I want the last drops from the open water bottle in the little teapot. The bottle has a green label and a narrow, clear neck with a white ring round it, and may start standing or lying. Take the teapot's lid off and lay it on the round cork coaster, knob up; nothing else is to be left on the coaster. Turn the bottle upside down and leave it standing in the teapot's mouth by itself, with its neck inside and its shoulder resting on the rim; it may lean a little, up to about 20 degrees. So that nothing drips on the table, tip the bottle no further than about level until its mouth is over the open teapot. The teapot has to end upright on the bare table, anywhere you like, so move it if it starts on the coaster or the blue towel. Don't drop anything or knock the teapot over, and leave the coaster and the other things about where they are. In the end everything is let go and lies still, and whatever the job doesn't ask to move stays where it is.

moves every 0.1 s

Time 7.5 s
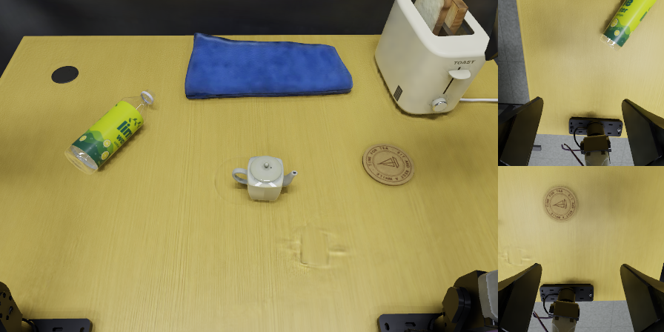C555 R583565343500585553600498504087 L406571341502590543600495506087

R492504499500497500460 L504508504500502500500
R483507498500495500460 L509516508500505500500
R472511498499494500468 L515526513499509500500
R465508497501495500491 L520528517501513500500
R467505497503498501495 L519524518503514501500
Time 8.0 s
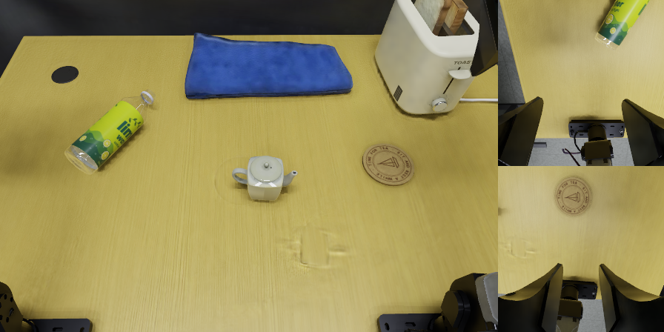C555 R574571342494588547599499513040 L410582343505593537600495498087

R468506497503502501500 L519524519504515500500
R468507498503504501500 L521524521505516500500
R464509498502505501500 L524527522504517499500
R475505499503506501500 L520519518504514499500
R475505500503507500500 L520520519504514498500
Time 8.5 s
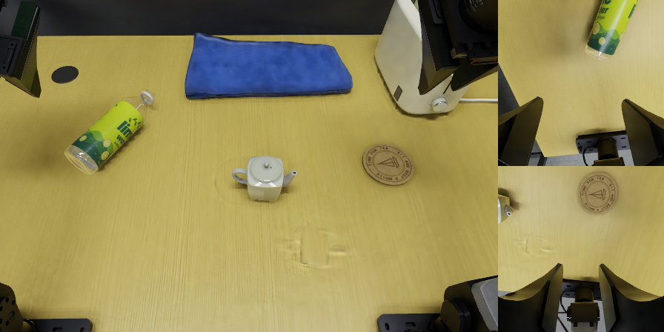C555 R560577340493590544599500515040 L416593349510593536598497482087

R473506500504508500500 L521526521503514498500
R465509498503507500500 L525535522501516498500
R475506499503507501500 L522529518500514497500
R475506501504508501500 L521527519501513497500
R471510502504509500500 L521527519501513497500
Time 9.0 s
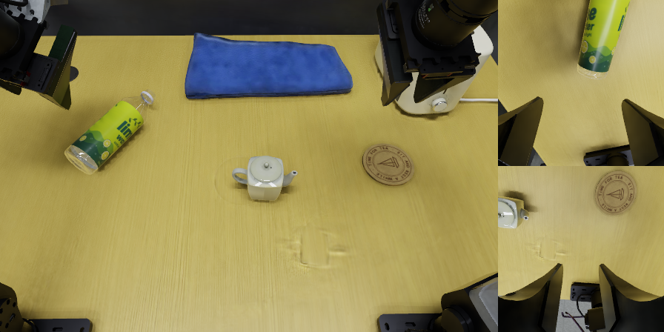C555 R549580339495589544599500513040 L422603354514593534595497469087

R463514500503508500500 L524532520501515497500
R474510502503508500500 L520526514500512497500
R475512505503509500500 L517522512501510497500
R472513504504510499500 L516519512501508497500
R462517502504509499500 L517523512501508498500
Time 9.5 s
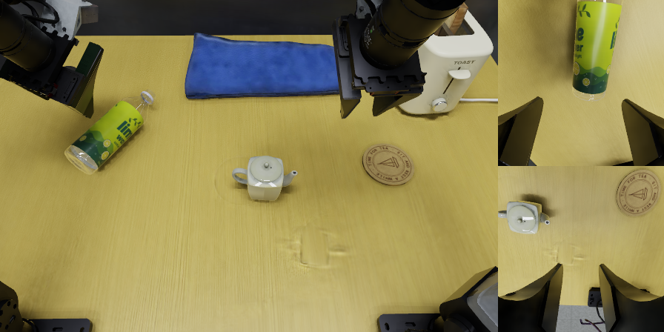C555 R534586337497589546600499509040 L427614360519593533591497458087

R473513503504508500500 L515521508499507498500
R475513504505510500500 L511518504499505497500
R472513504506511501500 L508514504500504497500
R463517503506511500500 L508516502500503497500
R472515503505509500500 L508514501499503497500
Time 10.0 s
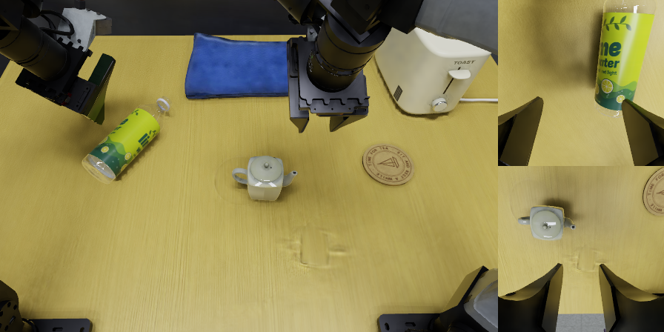C555 R523591335499587549600498504040 L429619361519593532589497455087

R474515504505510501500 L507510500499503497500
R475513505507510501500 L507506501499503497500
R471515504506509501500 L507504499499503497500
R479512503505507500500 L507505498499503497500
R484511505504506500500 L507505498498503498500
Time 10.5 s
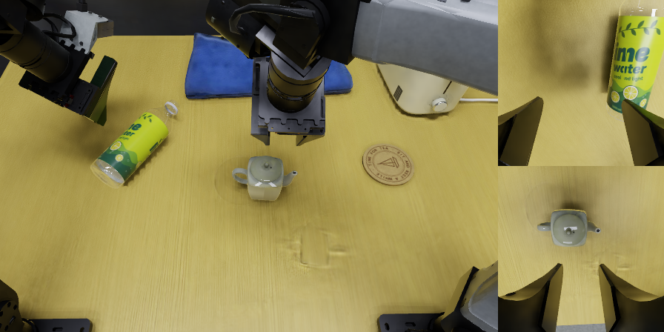C555 R511598335502586551600499498040 L430620362520592533589496455087

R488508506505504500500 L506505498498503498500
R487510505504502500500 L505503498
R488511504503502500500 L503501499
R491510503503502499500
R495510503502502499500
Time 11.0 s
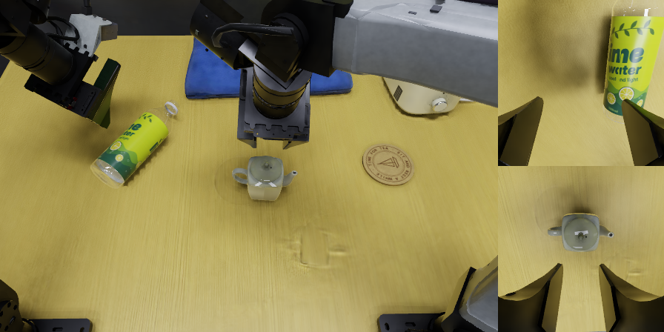C555 R507601335501585553600501497040 L431622362523592531588494453087

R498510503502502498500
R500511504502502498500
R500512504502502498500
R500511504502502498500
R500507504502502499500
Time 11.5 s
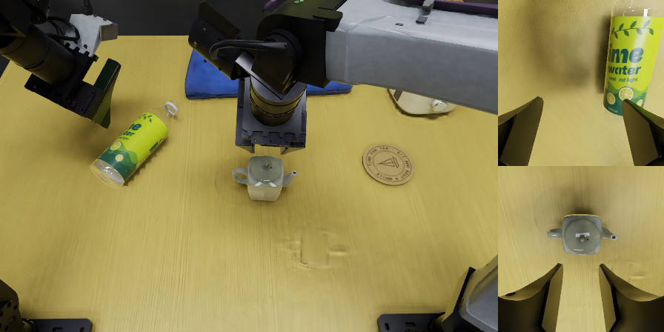C555 R506604335501585553600501497040 L431622362523592531588494452087

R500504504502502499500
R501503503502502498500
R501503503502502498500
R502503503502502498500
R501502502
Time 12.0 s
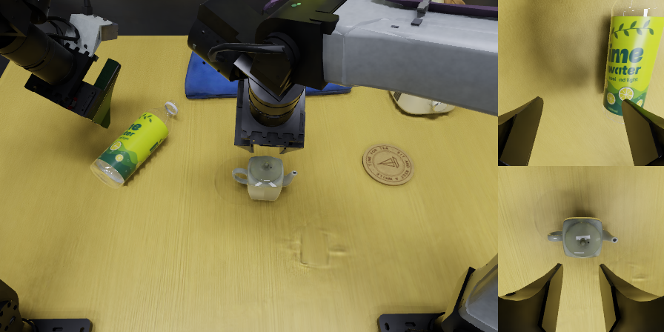C555 R506605336502584554600500496040 L431622362523592531588494452087

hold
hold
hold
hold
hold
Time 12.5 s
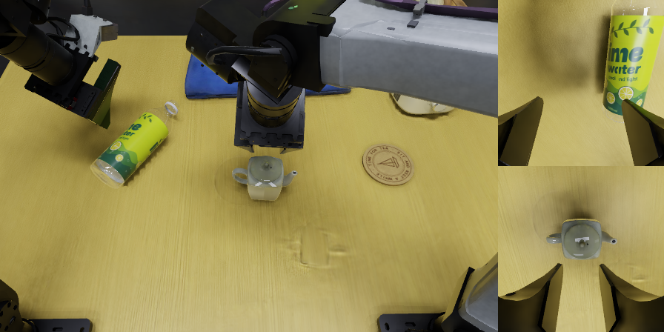C555 R506605336503583555600499495040 L431622361523592531588494452087

L505499497
L512500493
L520501488
L522501485
L517499487502497501500
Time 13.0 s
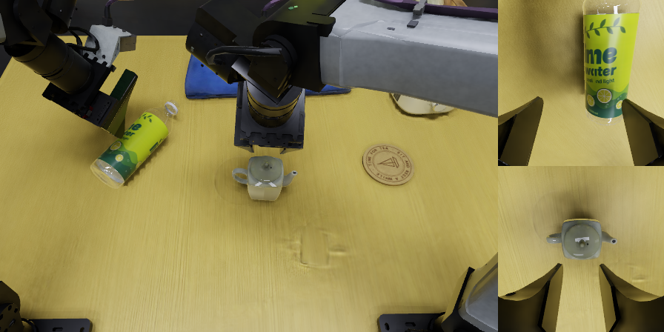C555 R506605336503583555600499495040 L439624357525593525585491449087

L512493492504495501500
L508490496506494501500
L507490498507494500500
L505492498506495500500
L503492500506495500500
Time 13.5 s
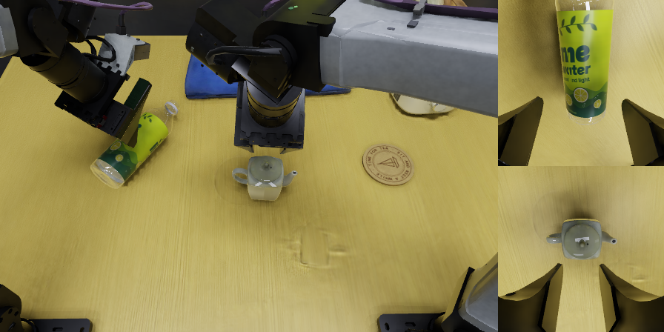C555 R506605336503583555600499495040 L444625353525594524586490449087

L503491502506496501500
L503491501507497501500
L504491500507497501500
L502491501506497500500
L499491503506496500500
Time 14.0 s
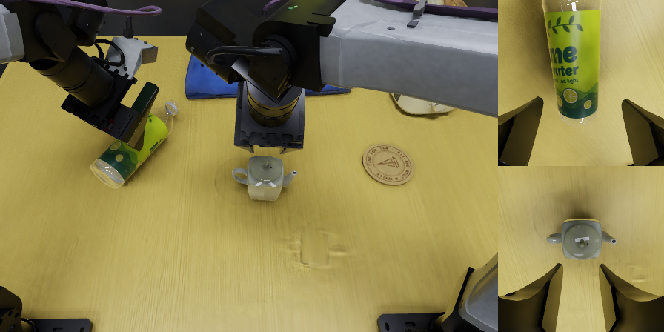C555 R506605336503583555600499495040 L447625352525594524585491449087

L497491505506496500500
L497491505506496500500
L497491505506497501500
L496491505506497501500
L497492504506497500500
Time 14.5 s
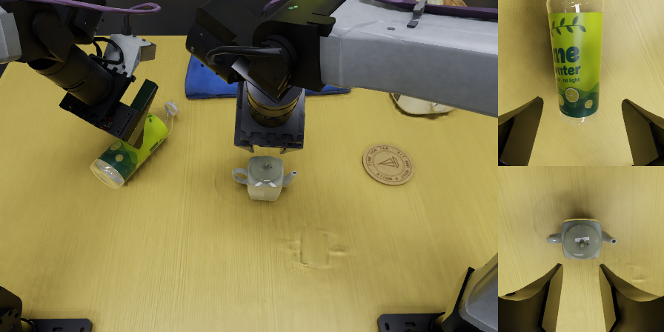C555 R506605336503583555600499495040 L447624352524593527586492450087

L498495503504498500500
L499498502
L499500502
hold
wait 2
R501509502 L500509501
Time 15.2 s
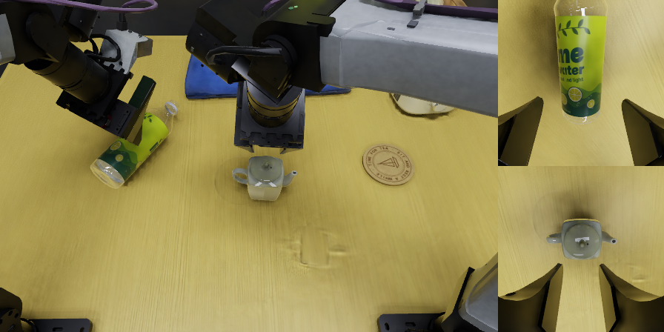C555 R506605336503583555600499495040 L446622353524592531587494451087

R502518504 L500517502
R502529506 L500529503499499500500
R499531508 L501536504
R496526510 L502535506
R495519511502499503500 L502533507
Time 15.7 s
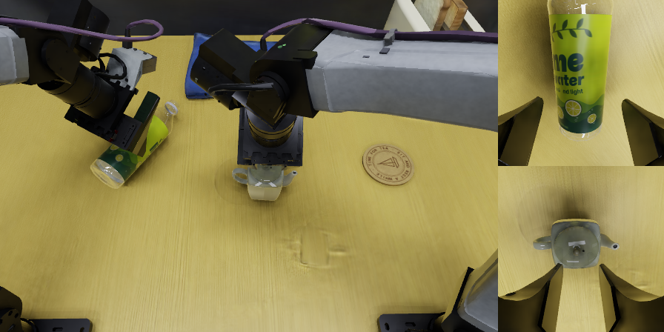C555 R508616336506584553600496495040 L446631353524592530587494451087

R495512511502500504500 L502527507
R497510510502500503500 L502523506
R498508509501500503500 L501521505
R499508508 L501519503
R499505507 L501518502
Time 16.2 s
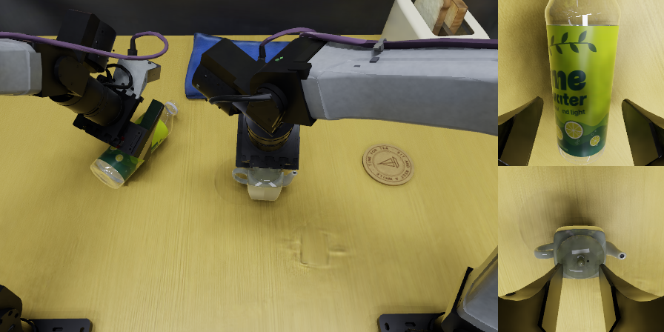C555 R507619337505584555600498495040 L447636355524592532587494452087

R500504506 L501518501
R500503505 L501519500
R500503504 L500519499
R500502504 L500517498
R500502504 L500513499
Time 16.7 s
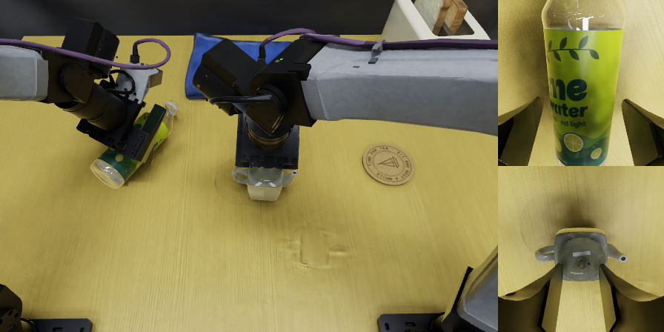C555 R507619338504583555600499495040 L447640356524591533587494452087

R500502503 L500511499
R500502502 L500511498
L500511497
L500511497497500501500
L500509497
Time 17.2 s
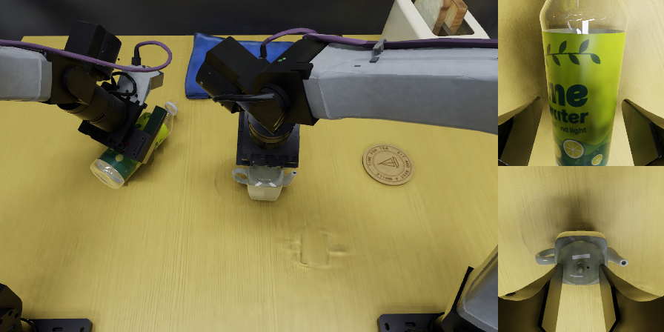C555 R507620339503584555600500495040 L447642356524592532587494452087

L500505497
L500502499
hold
hold
hold
R500500499500500500461 L500500499500500500460
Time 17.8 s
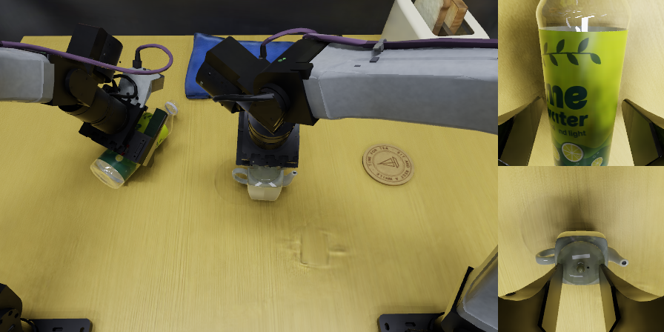C555 R507620339503583555600500495031 L447642356523592531587494452080

R500500499500500500461 L500500499500500500460
R501501498499500500479 L500500499500500500460
R502503498499501499493 L500500500500500500460
R502503498499501499493 L500500499500500500460
R502503498499501499493 L500500500500500500460
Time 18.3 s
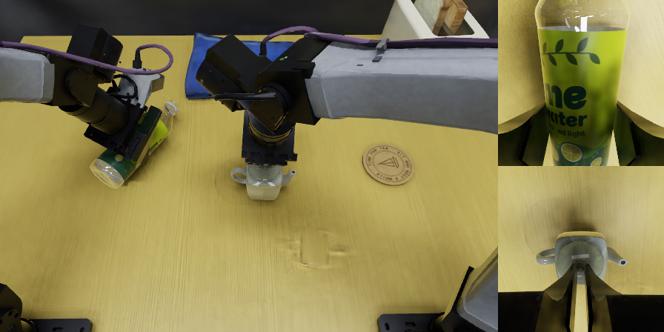C555 R506619339502583556600501496009 L447643356523592531587494452062

R501500498
R501497498500500500493
R501494499501500501493
R500491499
R500485499502500503493
R500479499503500504493
R507472501503501504493
R515464503503503504493
R529466507504501503493
R539470511504499503493
R539477510504496501493
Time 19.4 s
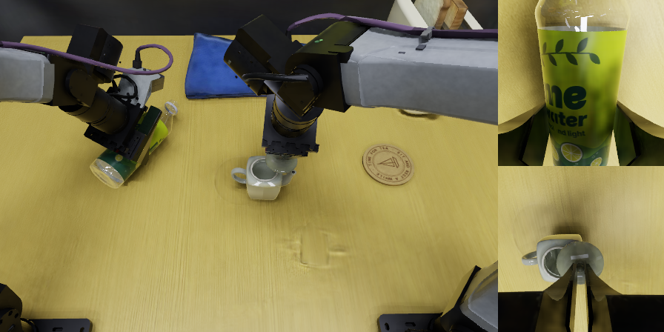C555 R514615341503583555600502492008 L447643356523592531587494452062

R538485510504493501493
R534488511505491501493
R535489514506490502493
R520484516508491504493
R518484518509490504493
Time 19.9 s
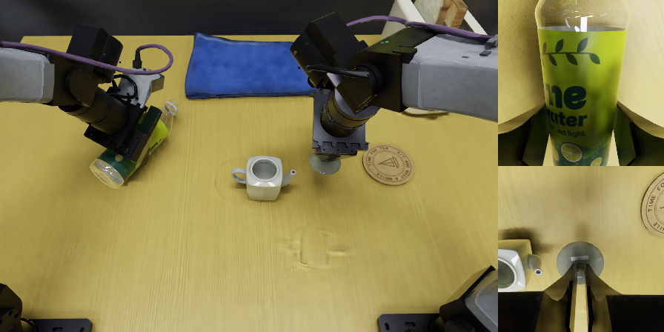C555 R533618342504586551600498495008 L447643356523592531587494452062

R520486520510490504493
R530490521509491504493
R521486520510492504493
R518486521511491504493
R520487522511491503493
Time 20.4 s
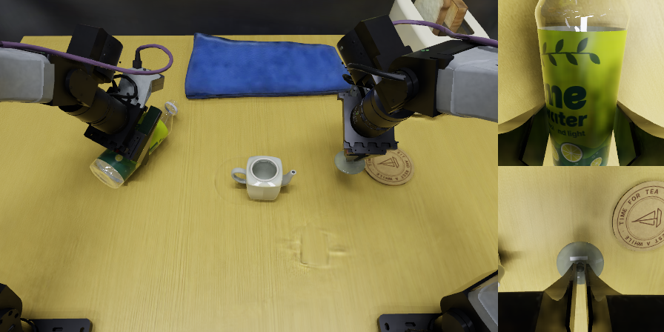C555 R546622345501586550600498501008 L447643356523592531587494452062

R529490523511491503493
R520486522511493502493
R519486523512492502493
R521487525512491502493
R524489524511492502493
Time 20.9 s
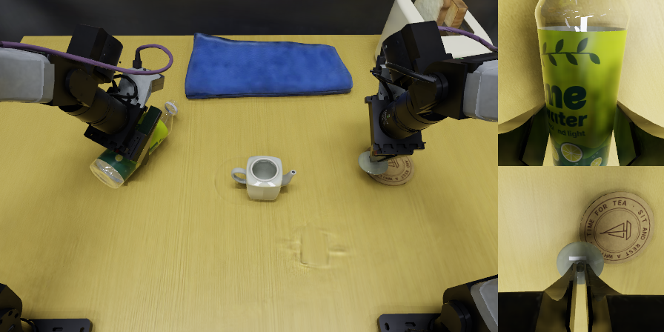C555 R557626347499586550600499504008 L447643356523592531587494452062

R527491524511494501493
R522492524511494501493
R517493522511495500493
R512497521510497500493
R507500520509497500493
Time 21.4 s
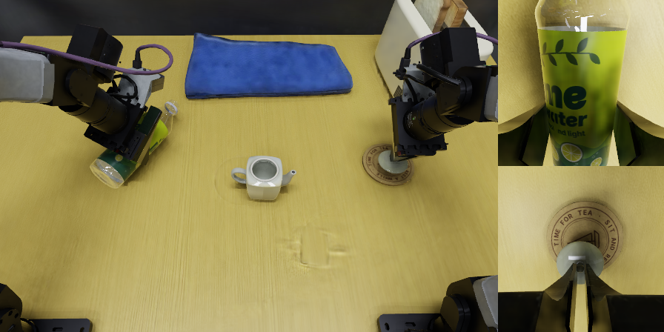C555 R568628350498585552600499505008 L447643356523592531587494452062

R506500520509498500493
R503499519509498500493
R500497519509498500493
R499495518509498500493
R499495517507498501493
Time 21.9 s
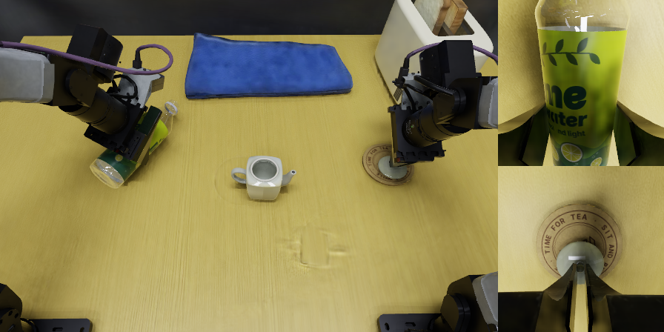C555 R569634351498585552600499505008 L447643356523592531587494452062

R499495515506498500493
R499497513505498500493
R499500511503498500493
R499500511503498500493
R499500510503498500493
R499500510503498500493
R499500510503498500493
R499500510503499500493
R499500510503499500493
R499500509503499500493
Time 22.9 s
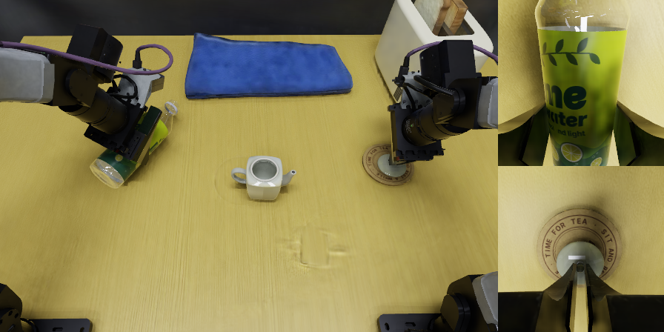C555 R569634351498585553600500505008 L447643356523592531587494452062

R499500509503499500493
R499500509503499500493
R499500509503499500493
R499500509
R499500508
R499500508
R499500508
R499500508
R499500508
R499500508
R499500508
R499500508
R499500508502499500540 L501490501502500499490
R499500508502499500540 L501481503504500499490
R500499508502499500536 L504466501507500497490
R501497506502499499506 L506452499509499496490
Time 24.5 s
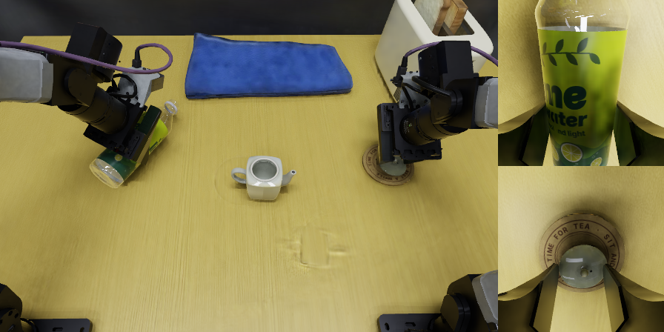C555 R569635352497585553600501506051 L447640355524592532587494452062

R501496505 L507445499511499495490
R501487505503499499500 L515450491510498495490
R501481504503500499500 L522459483508497495490
R501476503503500499500 L528465476507496495490
R501475503503500500500 L519474479505495496490
